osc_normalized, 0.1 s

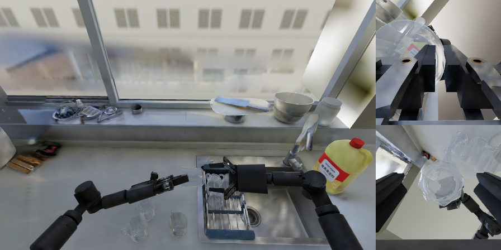R 522 -87 218, 24 92 -30, -86 5 -51, 74. L 501 10 241, 18 -96 23, -75 1 66, 8. Base. Camera 116 0 805, 78 -1 -63, 0 -100 0

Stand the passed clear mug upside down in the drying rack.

[-0.004, 0.013, 0.006, 0.006, 0.000, 0.003, -0.99, 0.000, 0.000, 0.000, 0.000, 0.000, 0.000, 1.00, 0.000, 0.000, 0.000]
